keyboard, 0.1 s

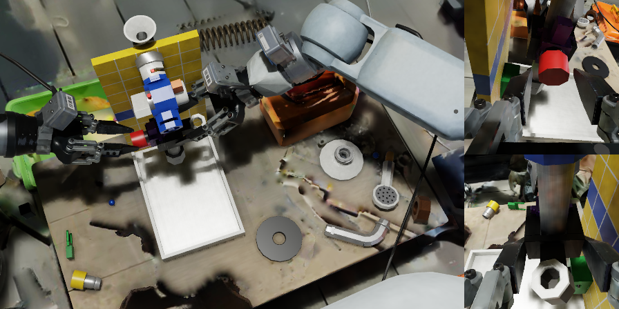R -92 813 383, -82 50 -28, -32 0 95, 50. L -168 807 360, 88 45 16, 31 -27 -91, 39. Camera 984, 0 92 38, 100 0 0

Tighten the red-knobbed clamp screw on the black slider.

R> x42 L> d2 f1 w1
